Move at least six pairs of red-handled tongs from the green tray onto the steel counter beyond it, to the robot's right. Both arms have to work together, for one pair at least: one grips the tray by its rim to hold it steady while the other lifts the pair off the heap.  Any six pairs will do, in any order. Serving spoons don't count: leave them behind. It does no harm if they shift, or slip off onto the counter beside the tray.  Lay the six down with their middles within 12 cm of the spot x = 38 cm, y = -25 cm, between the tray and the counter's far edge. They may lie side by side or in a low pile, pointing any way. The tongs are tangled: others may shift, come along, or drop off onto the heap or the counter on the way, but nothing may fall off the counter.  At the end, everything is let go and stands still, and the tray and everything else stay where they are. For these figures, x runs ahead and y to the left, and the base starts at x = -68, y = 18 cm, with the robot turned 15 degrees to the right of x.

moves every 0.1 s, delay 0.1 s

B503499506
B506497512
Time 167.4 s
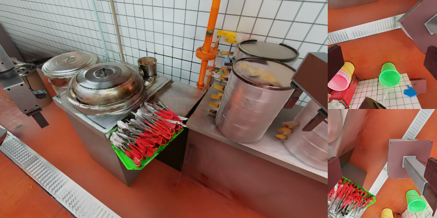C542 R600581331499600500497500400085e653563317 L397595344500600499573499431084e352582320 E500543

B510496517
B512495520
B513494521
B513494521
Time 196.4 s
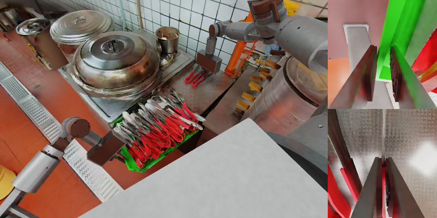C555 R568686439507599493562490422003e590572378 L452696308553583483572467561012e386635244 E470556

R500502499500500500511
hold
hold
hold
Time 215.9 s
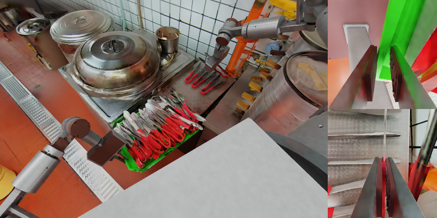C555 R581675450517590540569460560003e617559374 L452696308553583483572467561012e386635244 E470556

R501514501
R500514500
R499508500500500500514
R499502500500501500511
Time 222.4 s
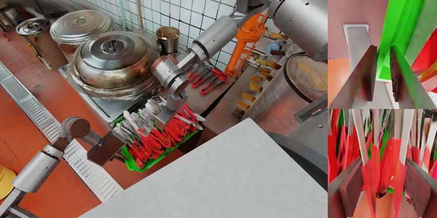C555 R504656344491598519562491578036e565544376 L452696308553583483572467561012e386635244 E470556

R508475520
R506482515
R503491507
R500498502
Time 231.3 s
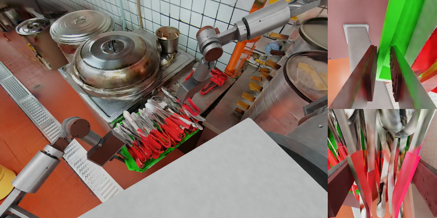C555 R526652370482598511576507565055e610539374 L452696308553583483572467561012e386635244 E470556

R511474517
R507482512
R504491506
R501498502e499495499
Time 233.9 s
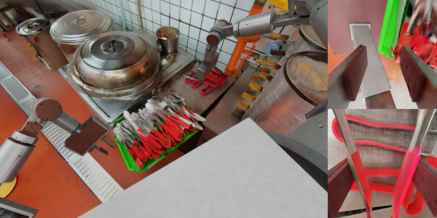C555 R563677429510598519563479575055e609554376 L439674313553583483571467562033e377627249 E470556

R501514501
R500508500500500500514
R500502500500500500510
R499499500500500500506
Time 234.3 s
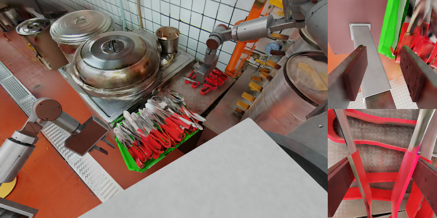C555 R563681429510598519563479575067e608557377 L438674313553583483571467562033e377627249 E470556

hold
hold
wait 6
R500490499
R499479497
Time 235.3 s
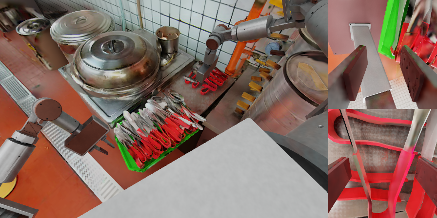C555 R563680428510598519562479576066e608555376 L438674313553583483571467562033e377627249 E470556

R494467494
R493462492
R483459484
R474461476
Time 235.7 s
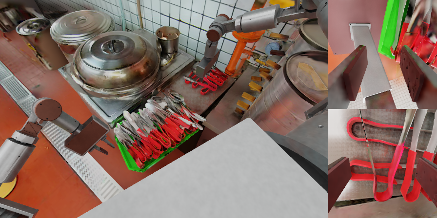C555 R560667425510598519562479575066e610548375 L438674313553583483571467562033e377627249 E470556

R472464475
R475469477
R481477484
R487485490
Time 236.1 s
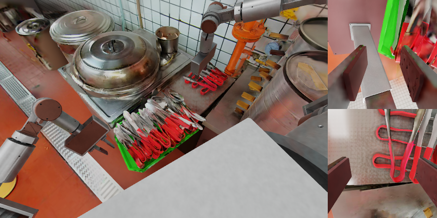C555 R549653415510598519563479575066e608539375 L438674313553583483571467562033e377627249 E470556

R494493495
R499498498
hold
hold
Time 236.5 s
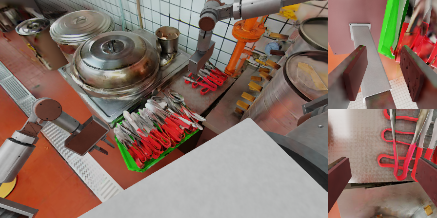C555 R547650413510598519562479575066e607537374 L438674313553583483571467562033e377627249 E470556

hold
hold
hold
hold
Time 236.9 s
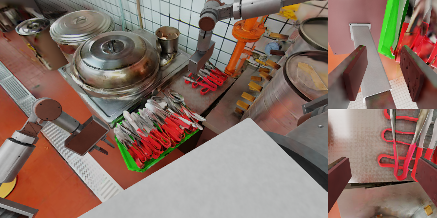C555 R547650413510598519562479575066e607537374 L438674313553583483571467562033e377627249 E470556

hold
hold
hold
hold
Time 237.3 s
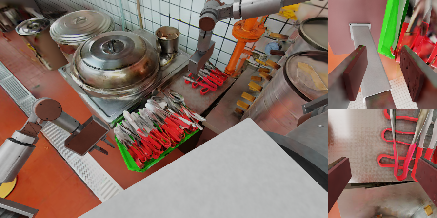C555 R547650413510598519562479575066e607537374 L438674313553583483571467562033e377627249 E470556

hold
hold
hold
hold
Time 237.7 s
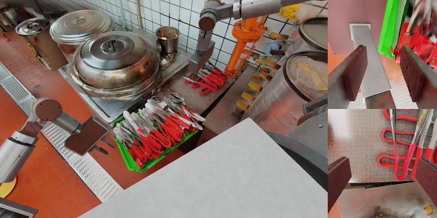C555 R547650413510598519562479575066e607537374 L438674313553583483571467562033e377627249 E470556

done
